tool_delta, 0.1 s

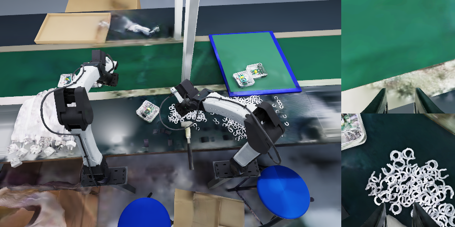R 41 819 461, -30 88 36, 77 0 64, 27. L -322 832 632, 7 91 41, 98 0 -18, 27. Camera 928, -1 89 46, 100 1 0

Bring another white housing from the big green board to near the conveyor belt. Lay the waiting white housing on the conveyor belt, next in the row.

R466568467496497507501 L483548476495503510501
